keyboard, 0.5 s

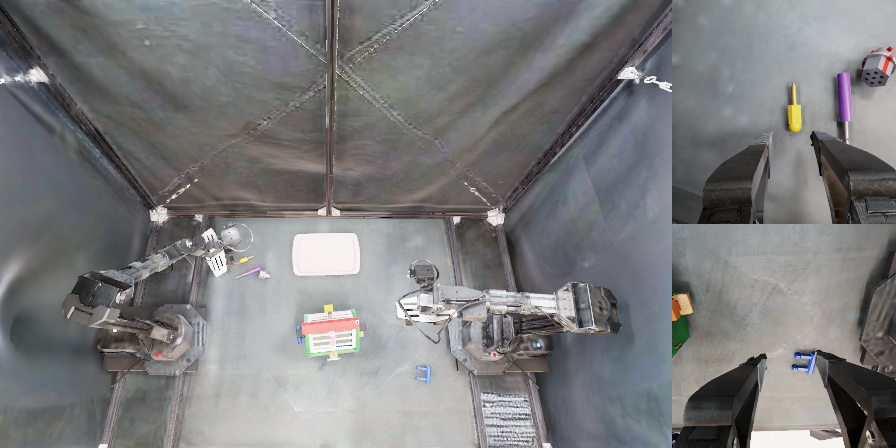R 253 1077 236, 0 100 0, 100 0 1, 37. L -296 1202 462, 46 86 21, 42 0 -91, 30. Camera 1243, 2 90 44, 100 -3 0

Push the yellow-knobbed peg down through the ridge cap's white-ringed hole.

L> d6 f14 w2 x1
